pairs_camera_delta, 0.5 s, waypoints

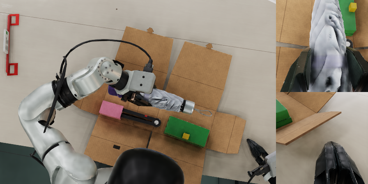R 312 141 881, -46 -73 51, 87 -48 10, 0. L 36 12 846, 72 37 58, -28 93 -24, 41. Camera 922, 0 -22 -98

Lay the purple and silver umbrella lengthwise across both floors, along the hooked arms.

R: position x=+0 y=+0 z=+0 rotation rx=+0.3 ry=+0.0 rz=+0.3 | L: position x=+3 y=+2 z=+22 rotation rx=+1.5 ry=+1.3 rz=+0.4 grip=-41
